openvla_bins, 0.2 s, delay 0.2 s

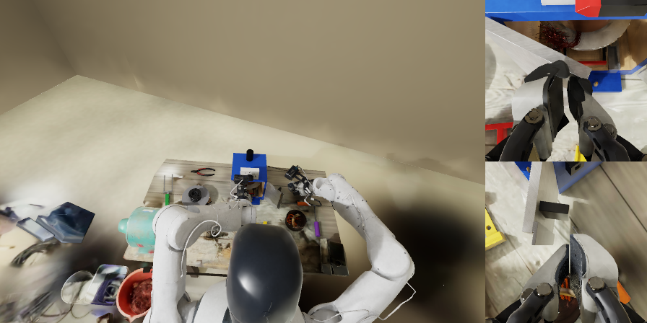R 236 136 1067, -56 13 82, 62 -59 52, 0. L 4 152 1088, 1 -28 96, 100 4 1, 0. Camera 1106, 2 -65 -76

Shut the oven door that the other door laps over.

129 128 129 128 128 129 0 132 122 133 131 121 120 0
